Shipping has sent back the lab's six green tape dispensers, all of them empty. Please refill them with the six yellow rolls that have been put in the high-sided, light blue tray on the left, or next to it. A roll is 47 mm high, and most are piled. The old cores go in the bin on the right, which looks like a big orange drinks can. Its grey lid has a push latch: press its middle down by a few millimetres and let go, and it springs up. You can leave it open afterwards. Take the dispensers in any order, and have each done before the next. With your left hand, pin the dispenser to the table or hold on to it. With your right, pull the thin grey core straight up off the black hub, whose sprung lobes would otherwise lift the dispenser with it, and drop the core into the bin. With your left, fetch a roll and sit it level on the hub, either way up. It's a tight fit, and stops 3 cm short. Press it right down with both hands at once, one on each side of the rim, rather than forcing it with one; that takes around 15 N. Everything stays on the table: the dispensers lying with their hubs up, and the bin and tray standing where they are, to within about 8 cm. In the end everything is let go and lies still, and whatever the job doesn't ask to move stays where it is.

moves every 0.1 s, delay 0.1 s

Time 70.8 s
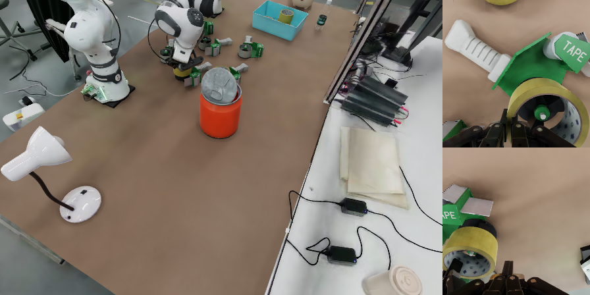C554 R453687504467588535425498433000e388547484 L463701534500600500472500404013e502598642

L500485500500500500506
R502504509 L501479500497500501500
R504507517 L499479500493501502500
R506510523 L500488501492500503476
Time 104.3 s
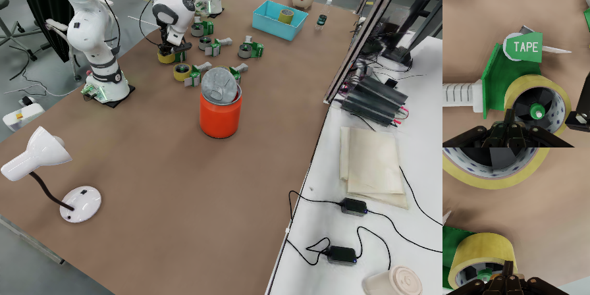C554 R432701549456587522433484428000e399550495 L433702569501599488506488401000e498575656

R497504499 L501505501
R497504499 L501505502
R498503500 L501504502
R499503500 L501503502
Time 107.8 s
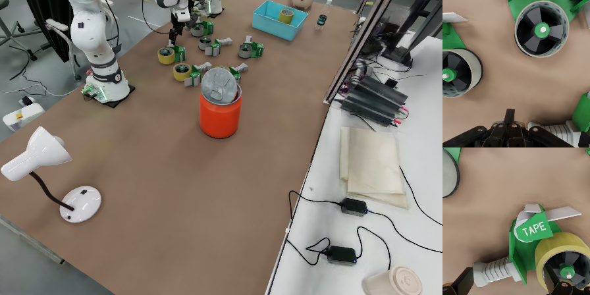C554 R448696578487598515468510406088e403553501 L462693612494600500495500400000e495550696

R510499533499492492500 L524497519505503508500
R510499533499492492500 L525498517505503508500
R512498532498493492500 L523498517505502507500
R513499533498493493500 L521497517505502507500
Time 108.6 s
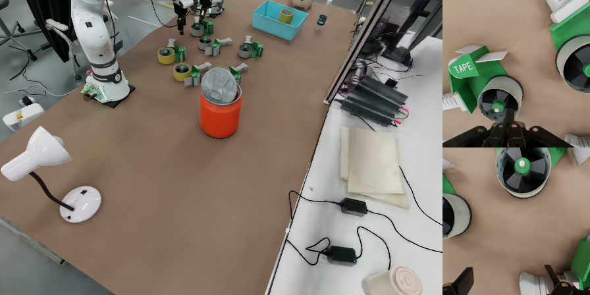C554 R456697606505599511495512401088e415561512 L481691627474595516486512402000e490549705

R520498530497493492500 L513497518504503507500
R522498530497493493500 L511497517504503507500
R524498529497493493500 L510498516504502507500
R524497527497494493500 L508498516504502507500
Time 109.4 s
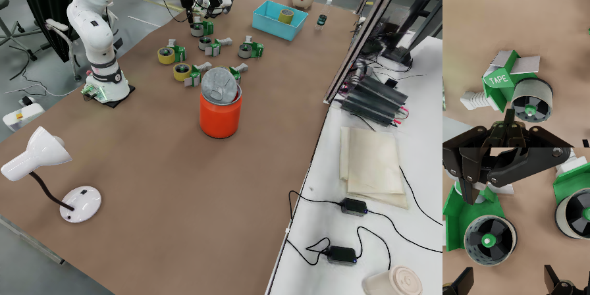C554 R468697626518598508515505401088e420572525 L488690639460587527478520404000e494548704

R510498509498498497500 L503499504
R509496507 L502499504501501502500
R511496506499499498500 L502499505
R511496508499498497500 L503499505501501502500
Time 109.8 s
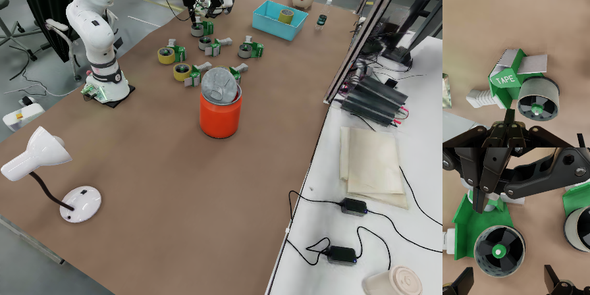C554 R471697630521597507519503402088e421575528 L489690641457585529477521405000e495548704

R509497507499498498500 L502500505
R507496504 L501500504501501502500
R509496504499500498500 L503500504
R507496506499499498500 L504499504501501502500
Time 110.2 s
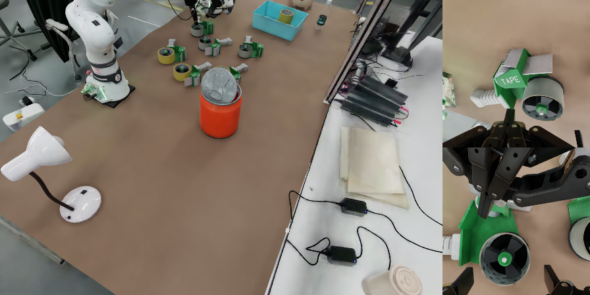C554 R473697633523597506522501402088e422578530 L490690643455584530476521405000e496548704

R507496507499499497500 L504499505501501502500
R507496503 L502500503
R506497500
R504497499
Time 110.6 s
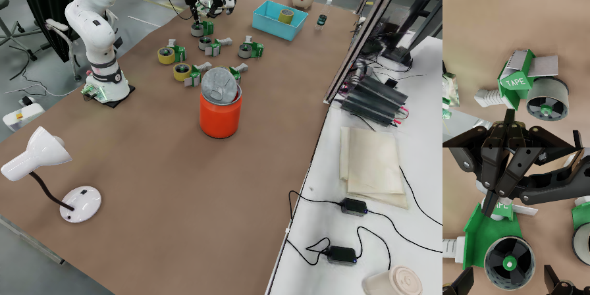C554 R474697635525597506523500403088e422579532 L491690644454583532475522406000e497548703

R504496499
R504496500
R504496500
R503497499
R502498499
hold
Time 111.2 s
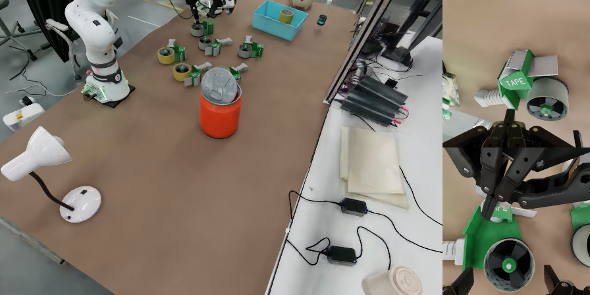C554 R475697635525597506523500403088e422579532 L491690644454583532475522406000e497549703

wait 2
R500505501 L501508497
R500511501 L501517493
R500520502 L501519495
R501524504 L501515500
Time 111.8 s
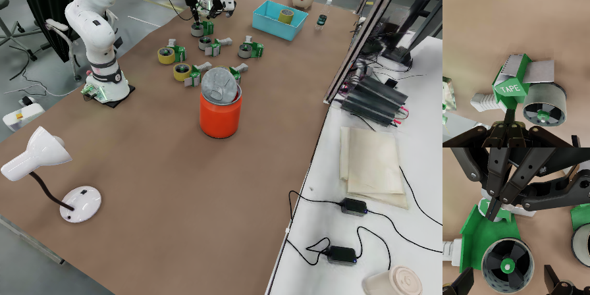C554 R475700634525597505523499403088e422580532 L491694643454583532474522406000e501549700

R501523504 L501507502
R501520503 L500505501
R501515502 L499504502
R501512502 L499503503
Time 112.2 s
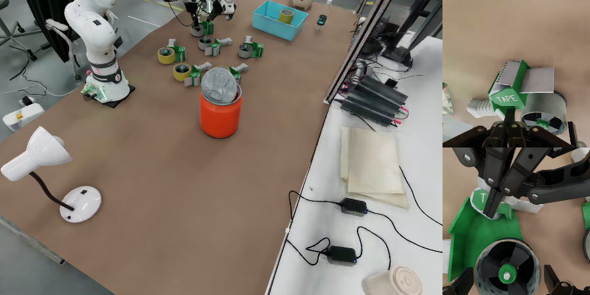C554 R475709635525597505523500403088e424585535 L491697643454583532474522406000e505550697

R501507502 L499503504
R501504502 L499503504
R501502501 L499503504
R501501501 L499502504
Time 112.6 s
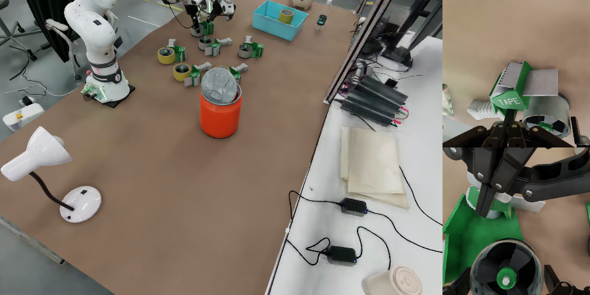C554 R475711635525597505523500403088e425586536 L491699644454583532474522406000e505550696

R500501502500500500469 L498502503
R500501502500500500469 L498502504
R500501501500500500472 L498502503
R500502500500500500477 L499501503
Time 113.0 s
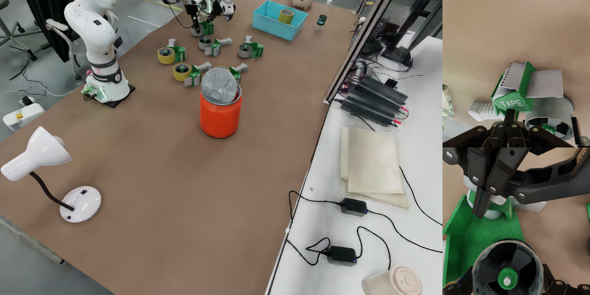C554 R475711635526597505523500403081e424586536 L491699645454583532474522406000e505550697

R500498500500500500477 L499501502
R500494500500500500477 L499501502
R500487500 L499501502
R500480500 L499501502
R500472500 L499501502
R500470500 L499502502
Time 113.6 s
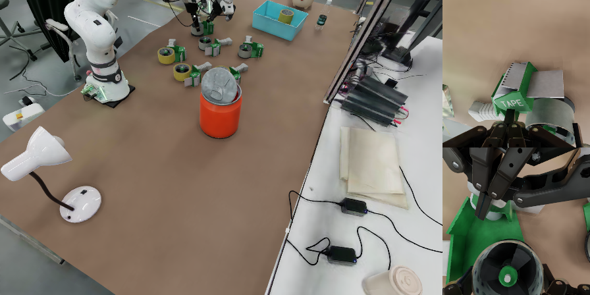C554 R475707635526597505522499403081e424585535 L491699646454583532474522406000e505550697

R500472500 L499500499
R500475500 L500499497
R499482498 L500498496
R498485498 L503487496
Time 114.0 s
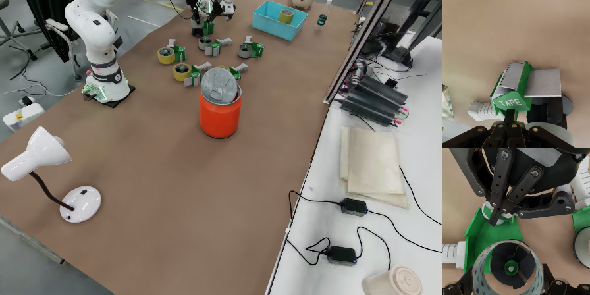C554 R476697636526596505522500403081e422580532 L491699645454583531474522406000e504550697

R498483498 L506476497
R498488498 L505480499
R498496498 L500493501
L497504502
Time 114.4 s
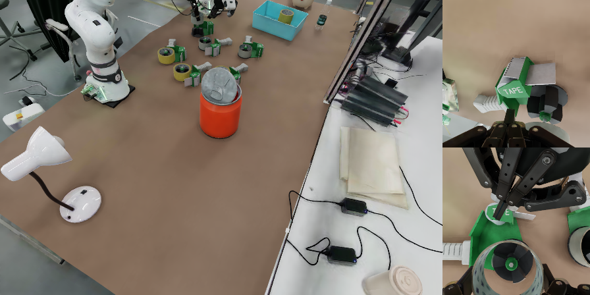C554 R476692636526596505522499403081e421577531 L493692644455583532474522406000e500549701

L499502500
R500497500
R499498500
hold
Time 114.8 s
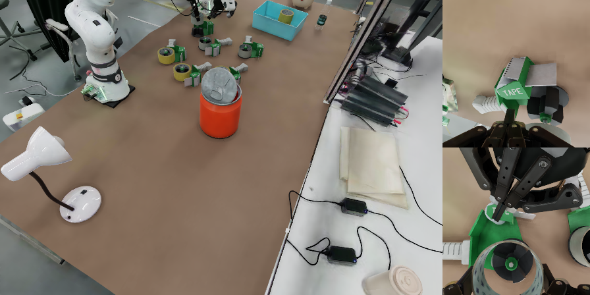C554 R476692636526596506522500403081e421578531 L492693644454583532474522406000e501549700

hold
hold
hold
R502498490500503501490 L511498501500498498514
R505495479501507502490 L522497502501497495500
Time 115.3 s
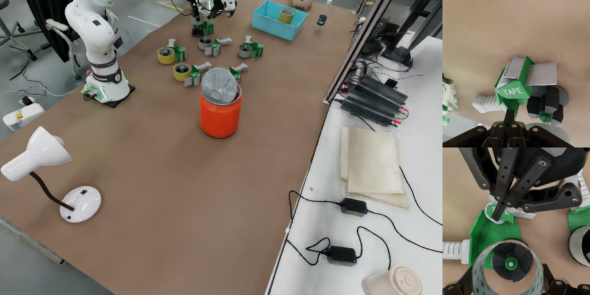C554 R476692635525597505522500402081e421577530 L493693644454583531475522406002e501549701

R507492470501510503490 L533496504502497493507
R506492468501511503490 L534496504503497492500
R505494469500511503490 L536496503502497492504
R506494468500511502490 L536495503502497492507
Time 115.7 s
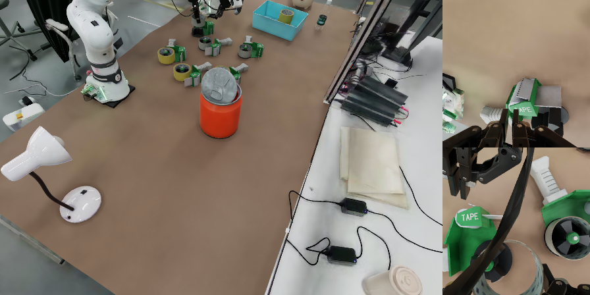C554 R478689623522598502507501400081e420571524 L505692645461587531482526405012e500549703

R507493468500511502490 L535496504502496492515
R506493467500511502490 L535496504502496492510
R506493468500511502490 L535496505502497491508
R507493468499511502490 L536496505502497491500
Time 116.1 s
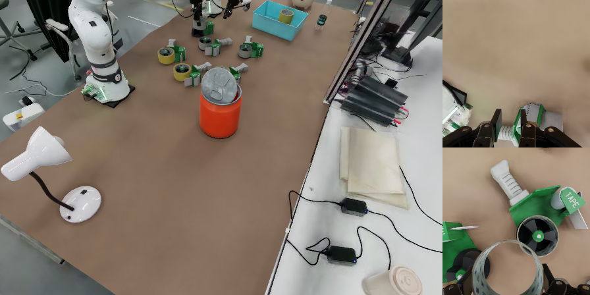C554 R481686609519598499490501401081e418566518 L520690646470590531491529405028e500548704

R507492469499512502490 L535496506502496491500
R507492469499512502490 L536497507501496492500
R506493468500511502490 L535497508501496492500
R507493467500511502490 L535497508501496491500
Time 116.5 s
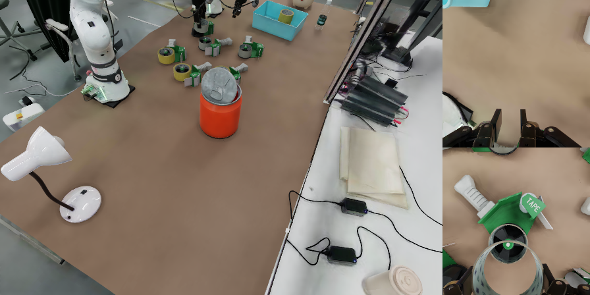C554 R484683595515599494472499404081e415561512 L535688649479593531500532405028e500548705

R507493468499511501490 L535497508501496491500
R507493469498511501490 L535497508501496491500
R506493469499512501490 L535497510501496492500
R508493468499512501490 L535497510501496492500
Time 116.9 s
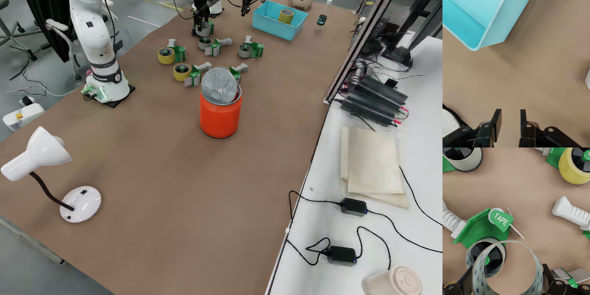C554 R487680582511599491456496410081e412558507 L549687652489595531510532406028e500548706

R508492467499511501490 L534497511500496491500
R506493469498511501490 L535497511500496491500
R507492469498511501490 L534497513500496491500
R507493469498511500490 L534498513500496491500
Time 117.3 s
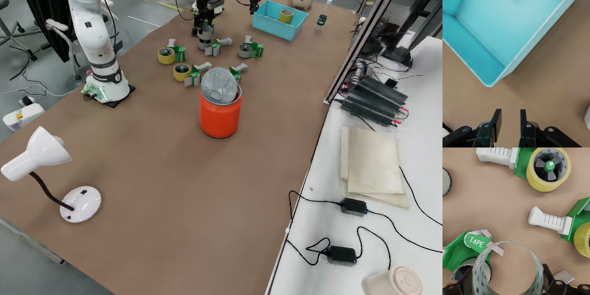C554 R490677567508599487442494419081e409555502 L563685657498595530520530407028e501548707

R507493469499512500490 L533498513500496491500
R507493468499512500490 L532497514500496492500
R507492468498511501490 L533497515500496492500
R508492468498511500490 L533498515500496491500
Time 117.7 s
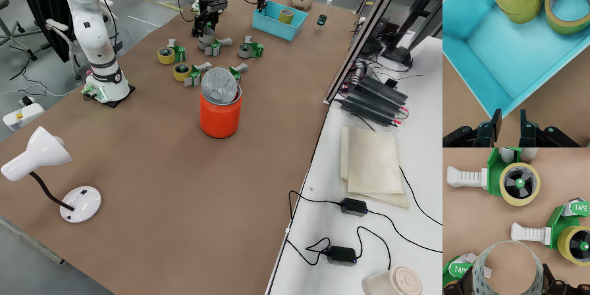C554 R493674554504599483428491431081e406553499 L577684663508595530530526408028e502548707

R507492469498511500490 L532498515499496491500
R507493469498511500490 L531499516499496492500
R507493469497512500490 L532499518499496492500
R508493469497512500490 L532499517499496491500
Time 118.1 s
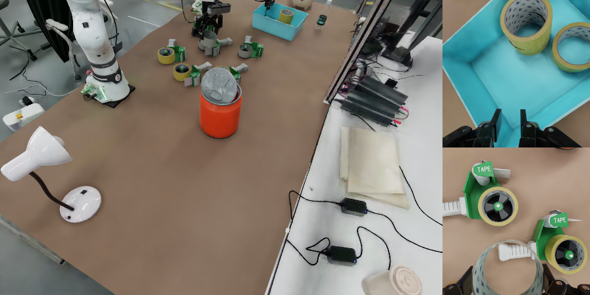C554 R496671540500598480418489444081e404552496 L590682670517594529538521410028e503548708

R509492468497511499490 L531500517499496491500
R509491468497511499490 L530500519499496492500
R508492468497511499490 L530500519498496492500
R508492468497511500490 L531499518498496492500
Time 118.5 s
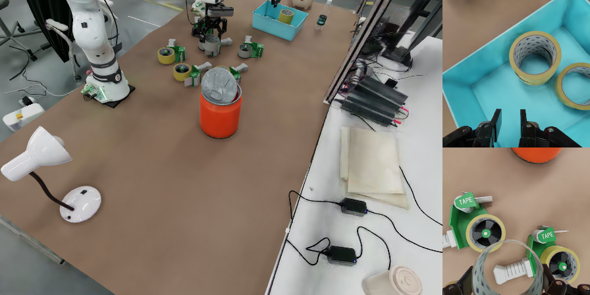C554 R499668526497597476409487460081e404551493 L603681677527592529546514412028e506548709

R509492468497511499490 L529500517498497492500
R509492468496511499490 L527500516499497493500
R508492468496511499490 L523500515499497494500
R509492468496511499490 L522499513499498494500
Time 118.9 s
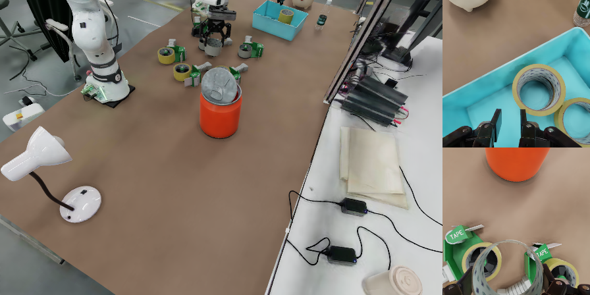C554 R502665512493596472404486477081e404551491 L614680685535589529552507415028e510548710

R510492468496511498490 L518500510498499495500
R509493469496511498490 L515501509498498496500
R508493469496510499490 L513501507499498497500
R509492467496510499490 L511501505500499497500
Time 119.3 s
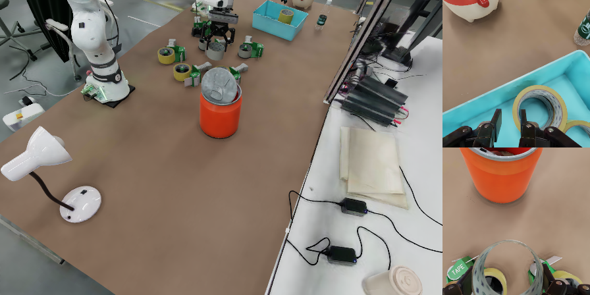C554 R505662499490594469401487494081e404551489 L621680690540587528555502416028e513549711

R510492467495511498490 L506501502
R510493468495511498490 L503501500
R509493469495511498490
R510493468496511498490
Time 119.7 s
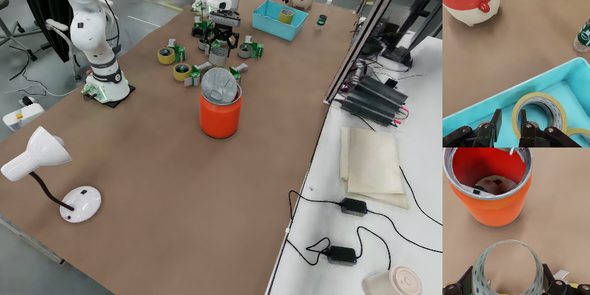C554 R508659485487593465401490511081e406551487 L623680691541587528555501417028e515549712

R510492468496510498490
R510492468495510498490
R509493470495510498490
R508494474496509499490
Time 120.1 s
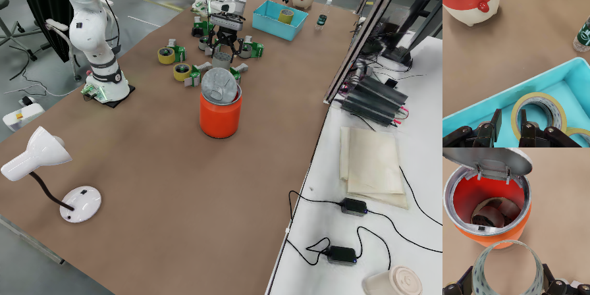C554 R511656471484591462404494527081e409552486 L623680691541587528555500417028e515549712

R505496485497505499490
R505497487497504499490
R505497487497504499490
R505497485498504499490
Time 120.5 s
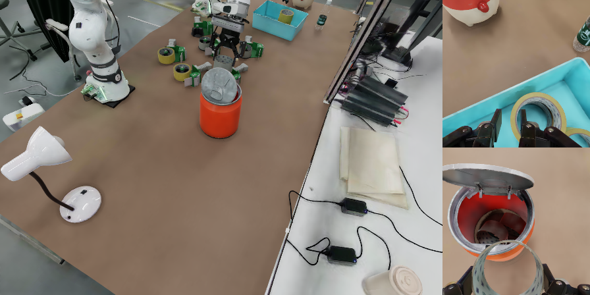C554 R512654464481590460406496535081e411553485 L623680690541587528555500417028e515549712

R505497488498504499490
R503498492498503499490
R504498492498502499490
R504498492499502499490
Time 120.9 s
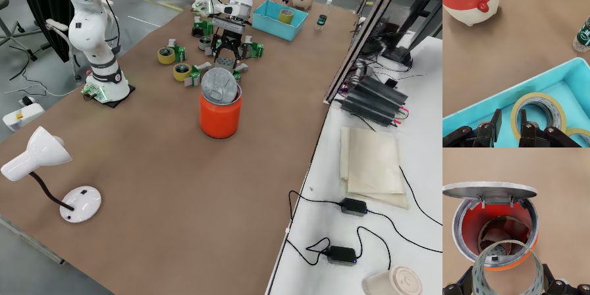C554 R513653460480589459408498540081e412554484 L623680690541587528555500417028e515549712

R504498492499502499490
R504498492498503499490
R503499494498502500490
R503499497
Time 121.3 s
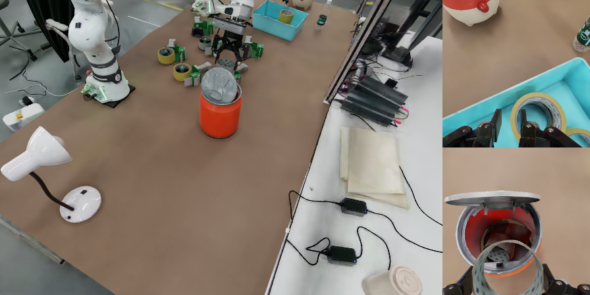C554 R514652457480588458409500542081e413554484 L623680690541587528555500417028e515549712

R502499498
R502499499
hold
hold
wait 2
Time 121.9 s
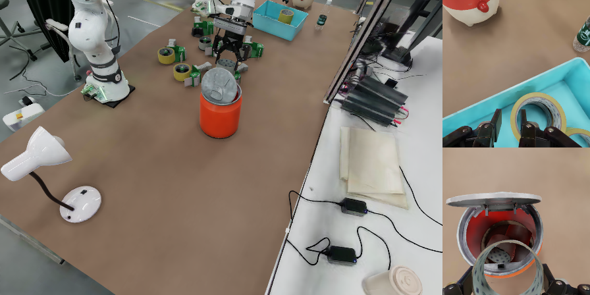C554 R514652456480588458410500543081e413554484 L623680690541587528555500417028e515549712

hold
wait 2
R496502491 L500509500
R492504483 L500518500
R488507476 L500528500
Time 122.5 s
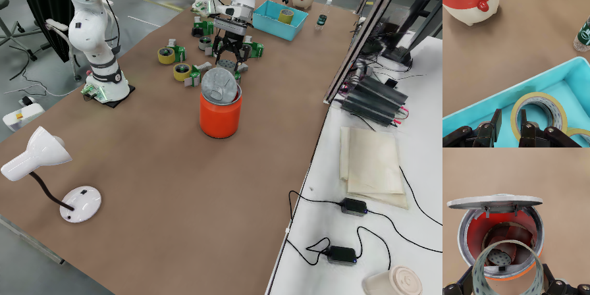C554 R514653454479588457410499543081e413554484 L623682691541587528555500417028e517550712

R488507476 L502529500
R489511480 L502526500
R492514484 L502522500
R495513490 L501515500
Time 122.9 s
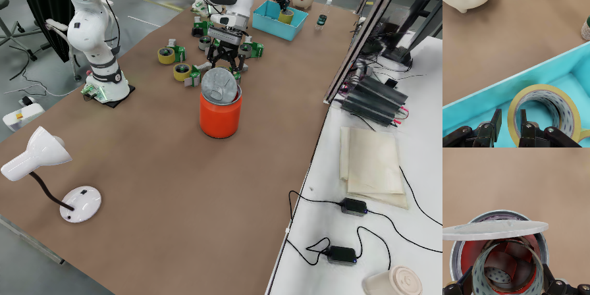C554 R509656445479588457410499543081e411553482 L623694690541587528555500417028e527553712

R497510492 L500511500
R498504497 L500505500
R499502499
R500500500500500499514 L501499500500500500472
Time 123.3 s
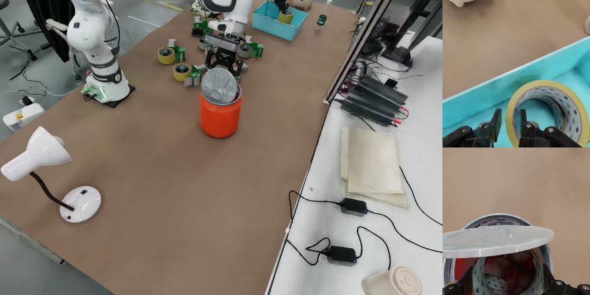C554 R508660442479588457410500543081e411553481 L623698690541587528555500417028e532554713

R500500500500500499508 L500500500500500500472
R500500500500500500508 L500500501500500500476
R499501500 L500500501500500500486
R503495507 L500490501500500500490
